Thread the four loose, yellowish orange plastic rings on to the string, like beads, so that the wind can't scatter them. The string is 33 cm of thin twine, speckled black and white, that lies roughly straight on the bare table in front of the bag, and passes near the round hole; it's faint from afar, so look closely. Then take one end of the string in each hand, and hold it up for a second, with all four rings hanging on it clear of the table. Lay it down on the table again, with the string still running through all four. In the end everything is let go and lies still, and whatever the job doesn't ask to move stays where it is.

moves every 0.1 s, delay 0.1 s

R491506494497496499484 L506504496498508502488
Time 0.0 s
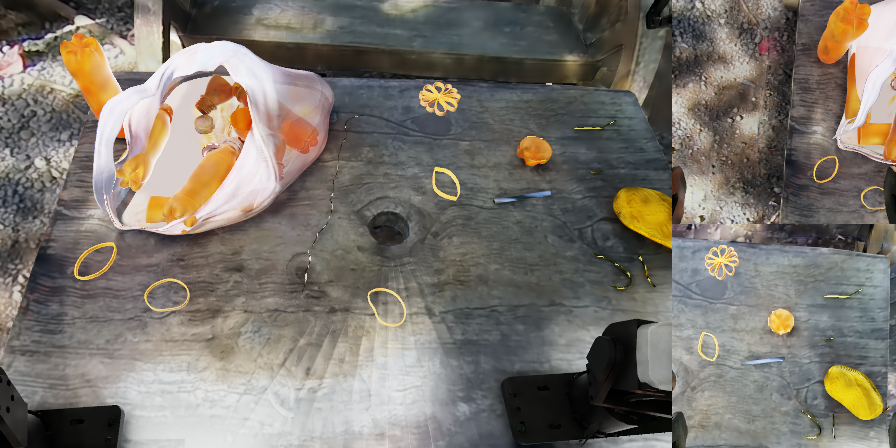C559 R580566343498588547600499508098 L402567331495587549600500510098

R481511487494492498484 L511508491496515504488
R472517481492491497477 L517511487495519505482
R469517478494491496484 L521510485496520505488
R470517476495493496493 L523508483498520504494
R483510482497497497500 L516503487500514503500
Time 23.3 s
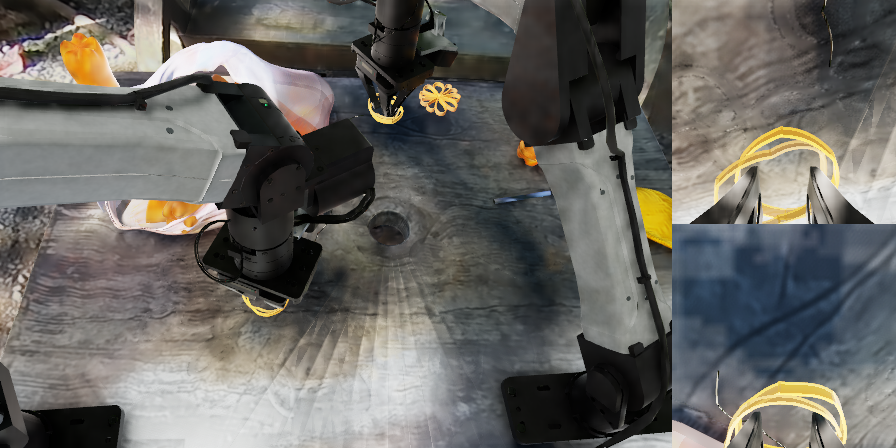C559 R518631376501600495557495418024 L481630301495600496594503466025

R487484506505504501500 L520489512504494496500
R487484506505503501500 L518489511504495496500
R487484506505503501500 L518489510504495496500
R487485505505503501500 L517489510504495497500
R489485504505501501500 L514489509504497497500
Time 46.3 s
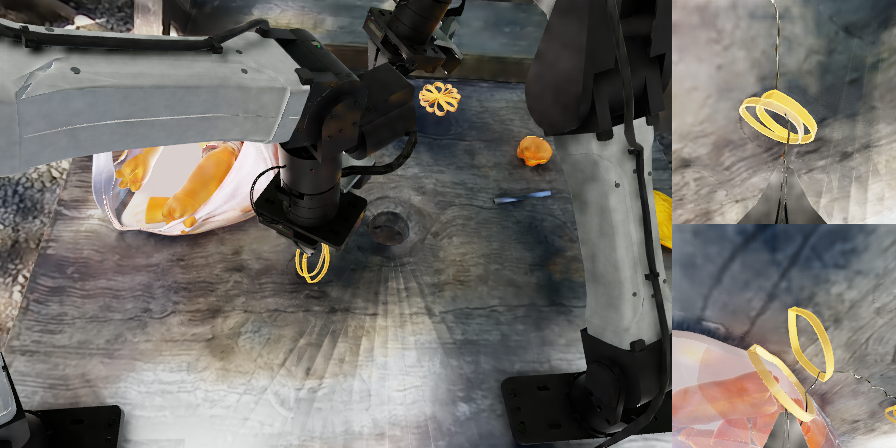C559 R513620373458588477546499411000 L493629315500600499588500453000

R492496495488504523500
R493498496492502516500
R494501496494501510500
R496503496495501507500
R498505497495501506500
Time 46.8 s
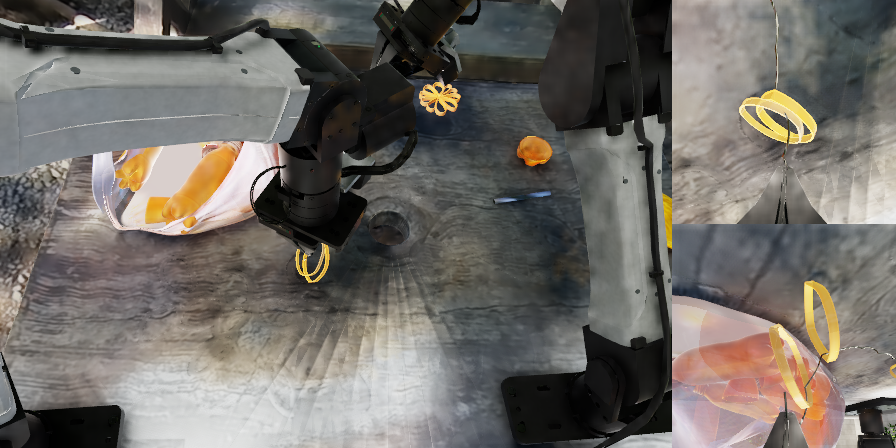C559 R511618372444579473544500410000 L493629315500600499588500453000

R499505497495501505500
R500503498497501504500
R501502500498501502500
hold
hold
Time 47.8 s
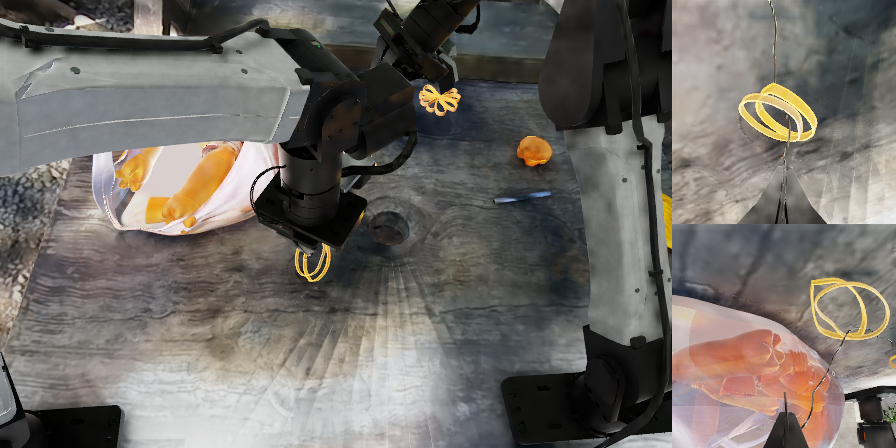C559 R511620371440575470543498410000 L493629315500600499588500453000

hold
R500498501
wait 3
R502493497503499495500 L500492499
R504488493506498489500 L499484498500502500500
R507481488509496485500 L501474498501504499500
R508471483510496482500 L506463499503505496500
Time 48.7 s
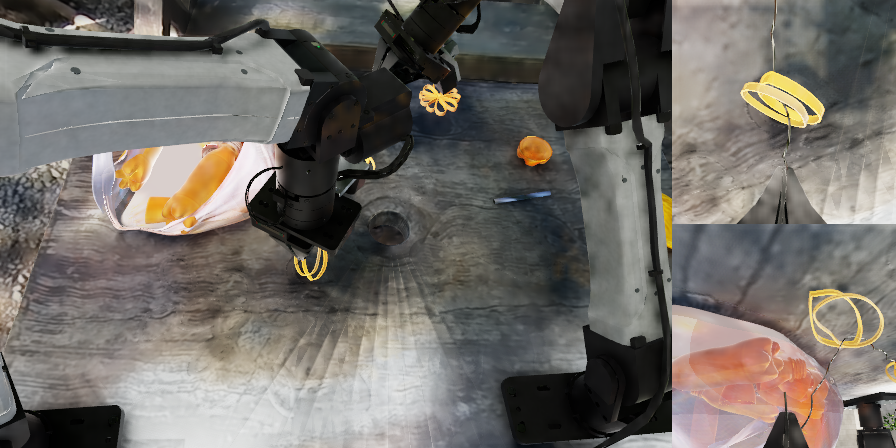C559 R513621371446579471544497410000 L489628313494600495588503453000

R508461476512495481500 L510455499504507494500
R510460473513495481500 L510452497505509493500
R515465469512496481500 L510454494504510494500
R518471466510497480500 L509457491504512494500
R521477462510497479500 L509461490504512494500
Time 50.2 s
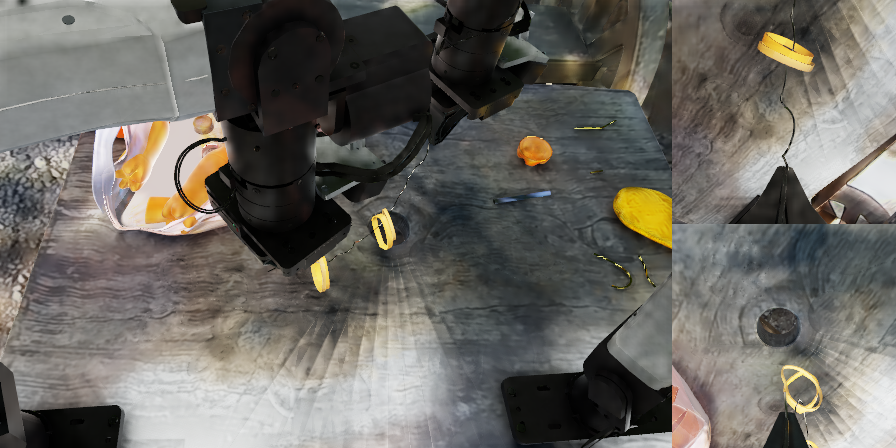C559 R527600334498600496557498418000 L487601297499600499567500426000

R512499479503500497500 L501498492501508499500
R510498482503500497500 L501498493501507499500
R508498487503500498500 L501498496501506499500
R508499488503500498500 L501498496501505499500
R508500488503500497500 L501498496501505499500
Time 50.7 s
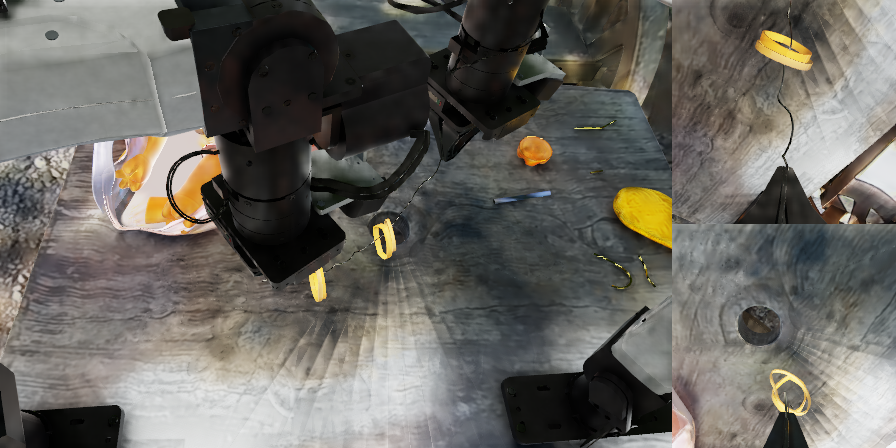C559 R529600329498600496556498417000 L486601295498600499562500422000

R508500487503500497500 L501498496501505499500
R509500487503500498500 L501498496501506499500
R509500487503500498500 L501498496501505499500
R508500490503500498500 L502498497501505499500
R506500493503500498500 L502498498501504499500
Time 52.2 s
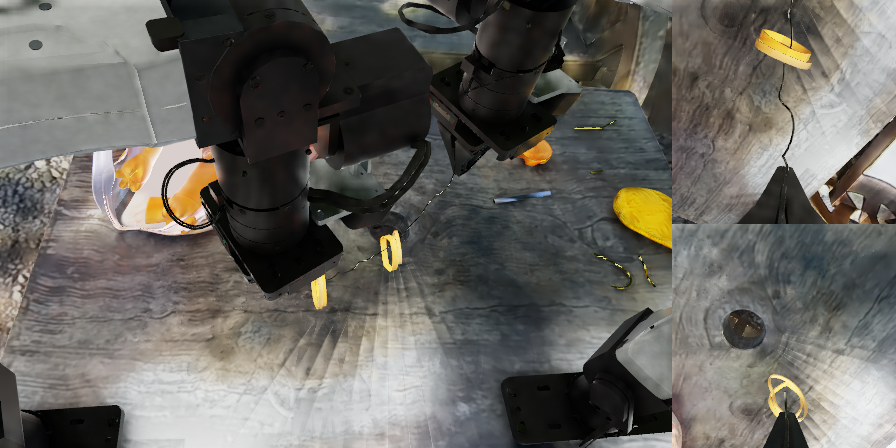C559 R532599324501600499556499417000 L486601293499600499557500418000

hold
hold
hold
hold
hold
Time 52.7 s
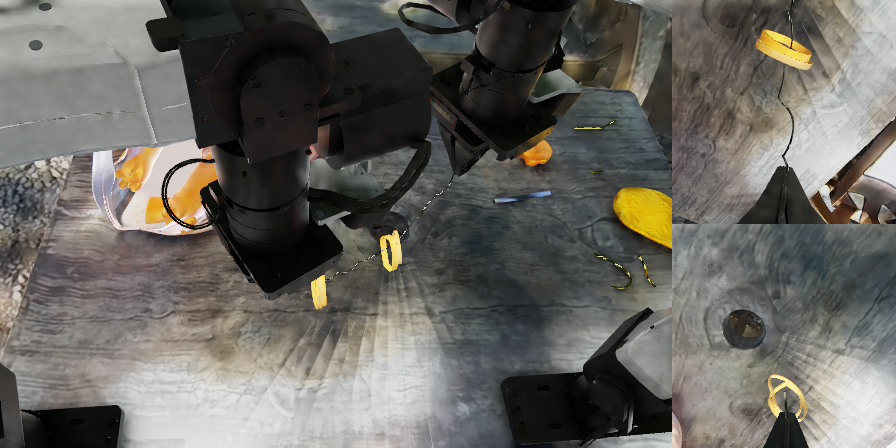C559 R532599324501600499556499417000 L486601293499600499557500418000

hold
hold
hold
hold
hold
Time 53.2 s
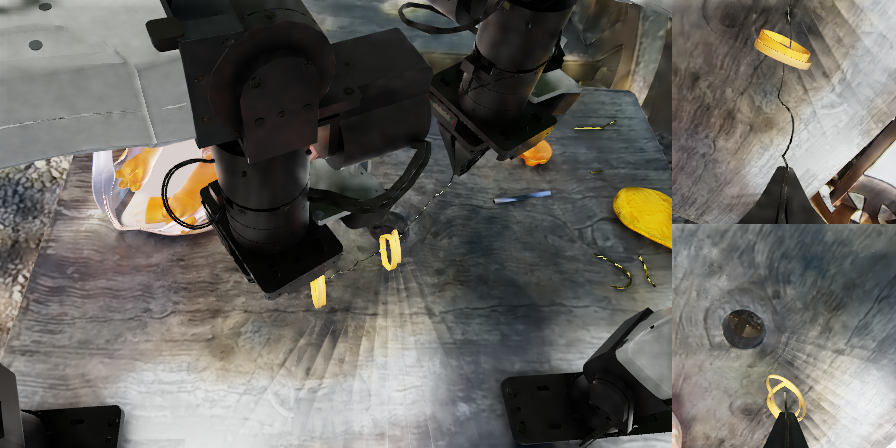C559 R532599324501600499556499417000 L486601293499600499557500418000

hold
R500511500 L501511500
R500523500 L501522500
R501533500 L496536498
R501536499 L491545496498500504500
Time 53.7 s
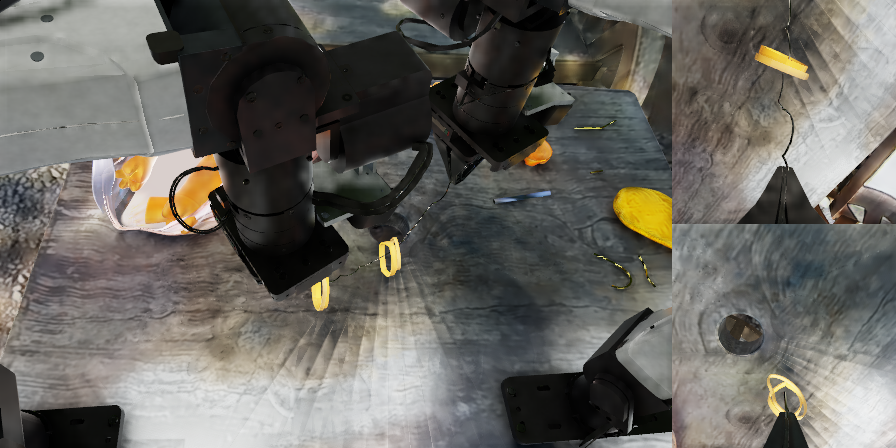C559 R532605324501600498556498417000 L488604294503600501557499418000

R503536500 L489547495497500504500
R504536501 L488545494498500504500
R507535504 L485542492498500504500
R511535506 L483542490498500504500
R513534508 L481540489498500503500
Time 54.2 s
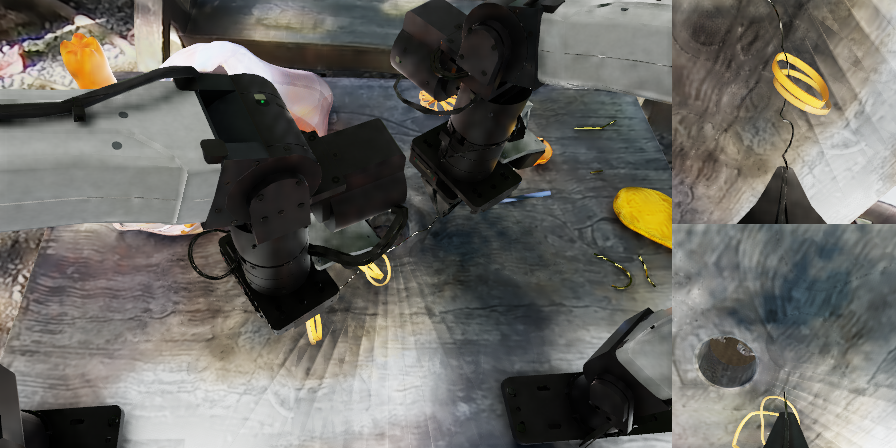C559 R533623325500600500556500417000 L486623293502600501557499418000

R515534508 L480538488498500503500
R511525506 L483527490498499504500
R510523504 L485524491498499504500
R508521506 L488523493498499502500
R510522505 L486524492498499503500
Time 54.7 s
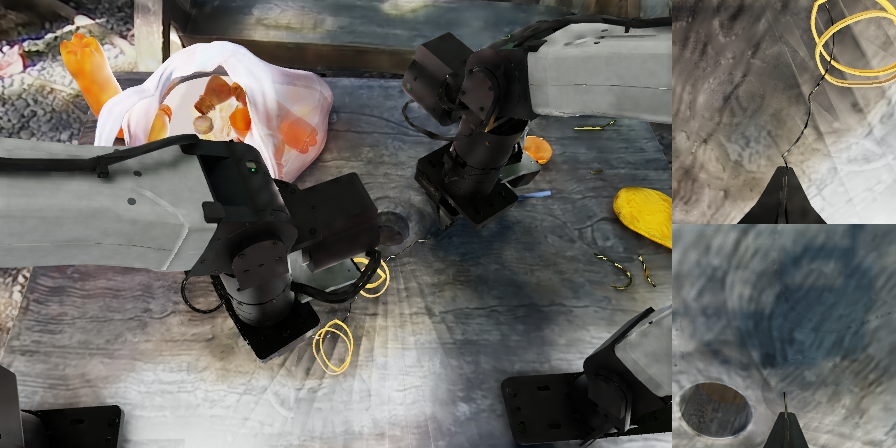C559 R536632327500600500556500417000 L483632291502600501556499417000

R508516504 L487518493498499503500
R506514503 L489516494498499503500
R505513504 L490516494498499503500
R506514503 L489516494498499503500
R506513503 L489517494498498504500
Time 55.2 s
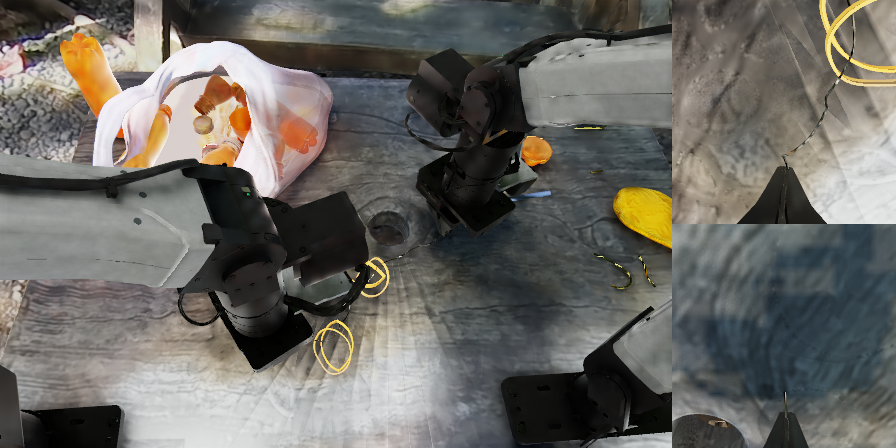C559 R537637328500600500556500417000 L482637290502600501556499417000

R505511503 L489515494498498504500
R505511503 L490516494498498504500
R504512502 L489517494498498504500
R504512502 L489517494497498505500
R505509502 L488516495497498505500
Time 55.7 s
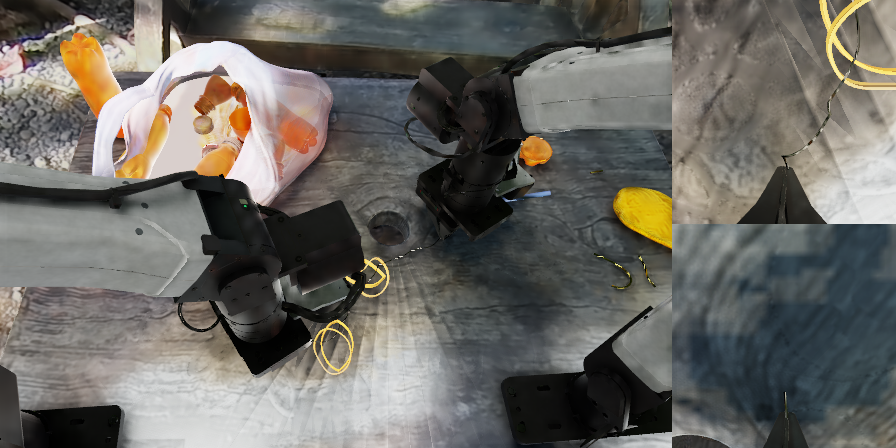C559 R538640328500600500557500418000 L481639289504600501556499417000

R504506502 L489514495497499505500
R504505502 L488514495497499505500
R503505502 L488514495497499506500
R503505502 L488514495497498506500
R503503502 L489513495497498505500
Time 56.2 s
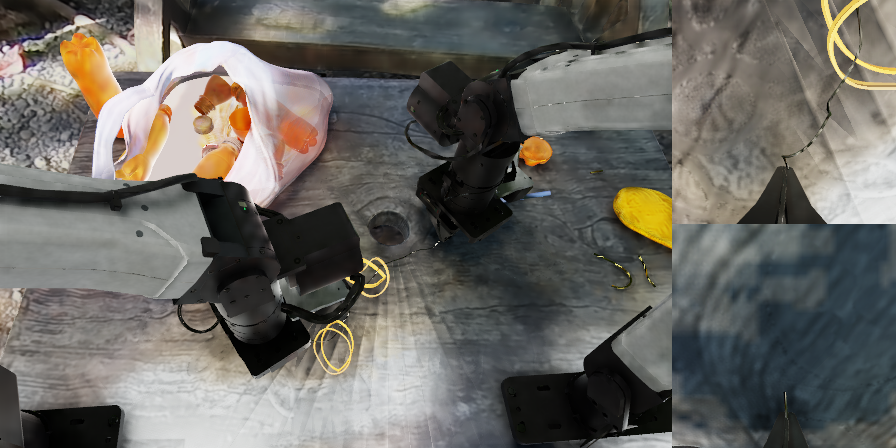C559 R538641328500600499557499418000 L481640289504600501556499417000

R502502501 L490511496498499504500
L495507497498499503500
L498503499
hold
hold
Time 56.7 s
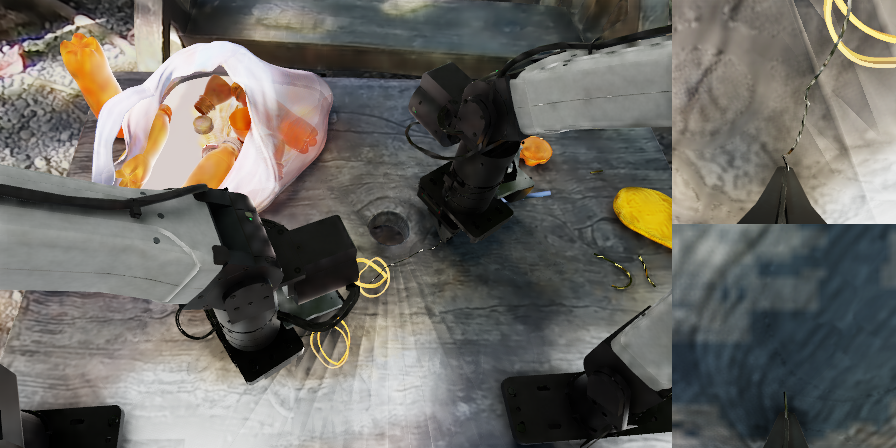C559 R539642328501600498557498418000 L478643288499600499556500417000

hold
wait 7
R500500500500500501516 L502499501501500499516
R500500500500500501516 L502499500501500499516
R500500499500500500511 L501499500500500500511
hold
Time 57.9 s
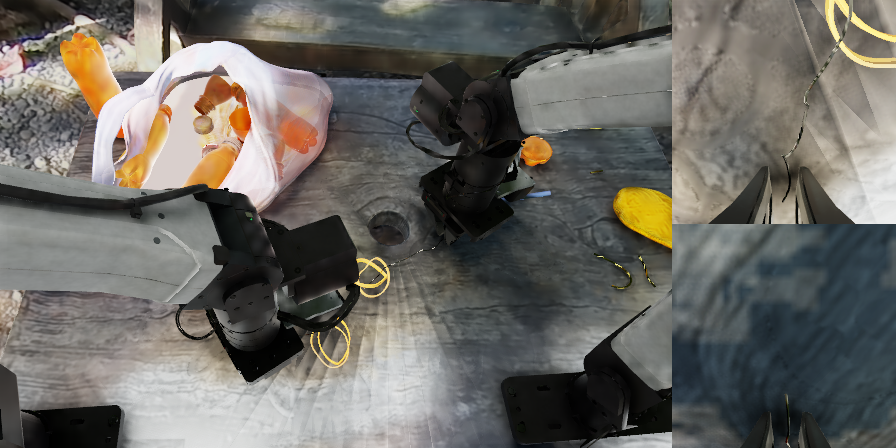C559 R539642329500600499556499417015 L478643288499600499557500417015

hold
L502499501
R499485499 L501485501
R499471500 L501471501
R500453506 L501455500
R497439518507500504500 L502444499503500494500
R503435524508500505500 L497440495503500493500
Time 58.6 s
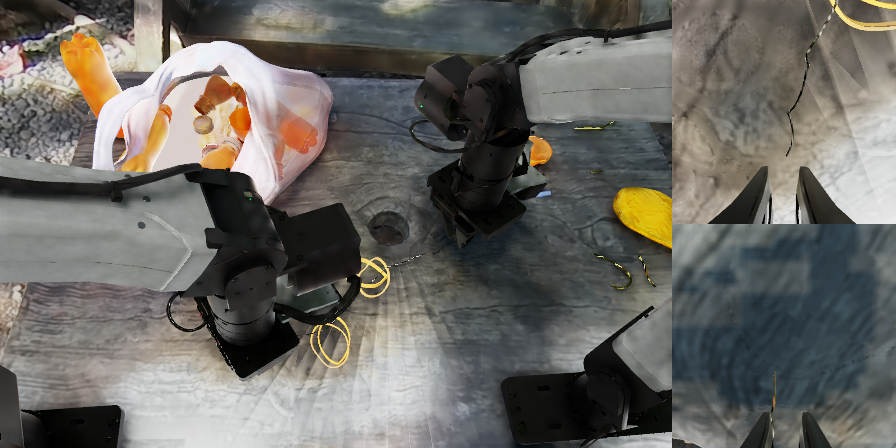C559 R541635326504600493556492418015 L476635287494600497557501418015

R510437525506500504500 L492442492502500494500
R507457521506499504500 L495462494502500495500
R500474515506498504500 L501480498502500496500
R498486507504498502500 L502493499
R497487506504499502500 L501495499
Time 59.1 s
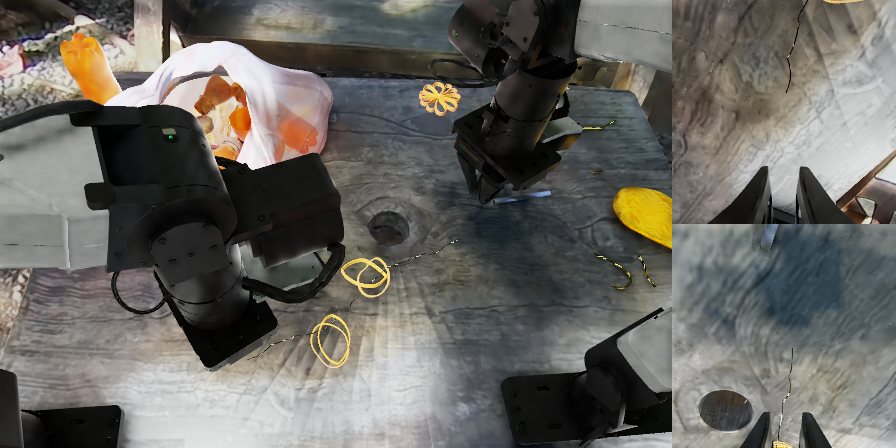C559 R545620331502600496556496417015 L474619285498600499557500418015

R497487507504499502500 L502495499
R497487507504499502500 L502496499
R498489505503500502500 L502496499
R499493503 L501497500
R499497501 L501497500
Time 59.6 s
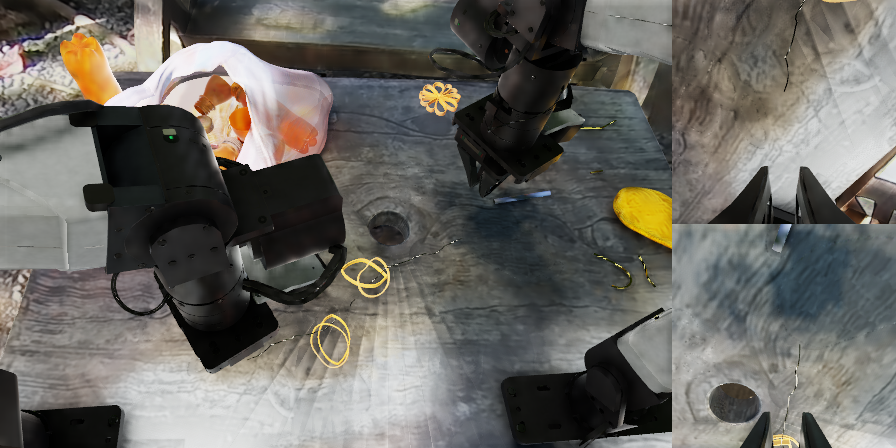C559 R544618332500600499557499418015 L474618285498600499557500418015

L500498500
hold
hold
hold
hold
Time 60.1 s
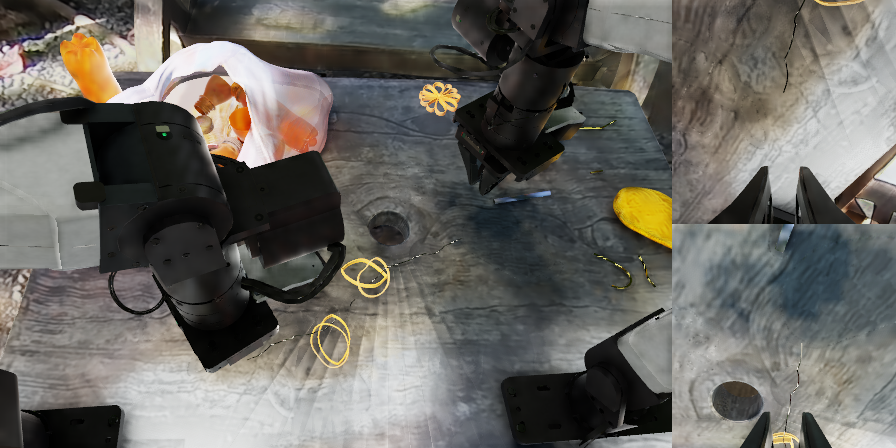C559 R544617332500600499557499418015 L474618285500600500557500418015

hold
hold
hold
hold
hold
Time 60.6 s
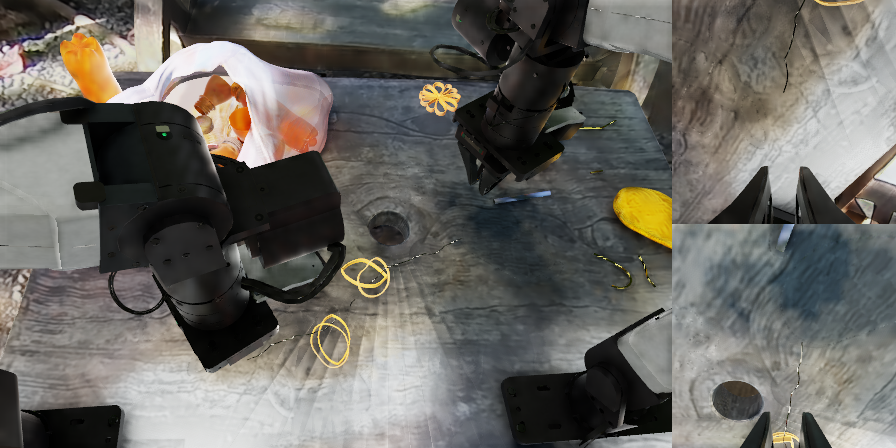C559 R544617332500600499557499418015 L474618285500600500557500418015

hold
hold
hold
hold
hold
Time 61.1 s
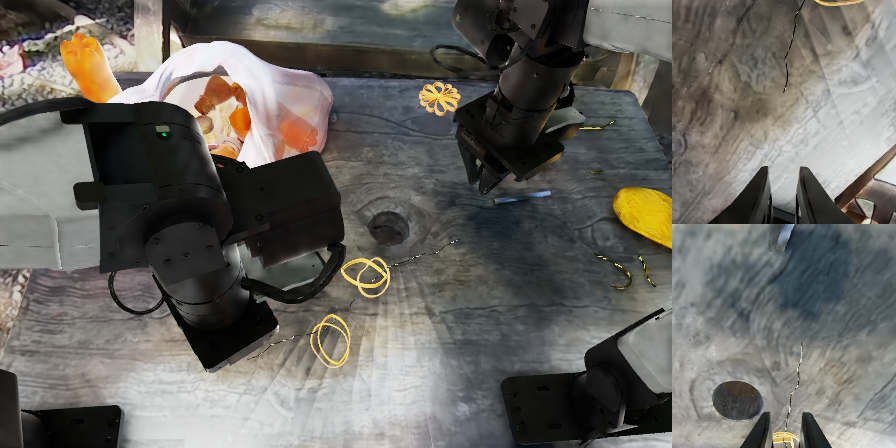C559 R544617332500600499557499418015 L474618285500600500557500418015

done
